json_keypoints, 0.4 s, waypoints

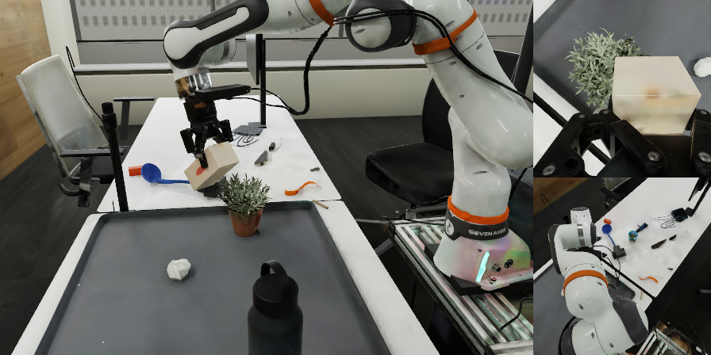R 561 -239 202, -23 31 -92, 75 66 3, 69. Camera 550 759 593, -11 -91 -40, -99 12 0
{"arm": {"points": [587.9, -276.2, 312.6, 527.1, -268.8, 200.2, 594.2, -209.9, 203.3]}}

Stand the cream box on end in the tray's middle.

{"arm": {"points": [623.9, -155.6, 258.1, 559.8, -86.9, 179.5, 603.0, -64.2, 179.3]}}
